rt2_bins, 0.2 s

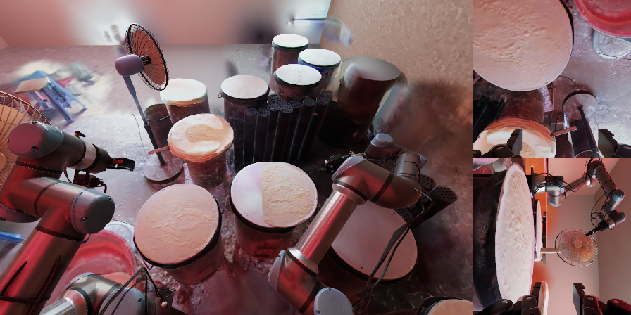R 594 -445 896, -18 98 0, 0 0 100, 39. L 374 375 1163, 48 3 -88, -1 100 2, 87. Camera -60 -31 1703, 67 1 -75, 0 -100 -1

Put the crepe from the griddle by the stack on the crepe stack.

0 128 128 120 128 128 128 141 128 128 128 128 128 128 1
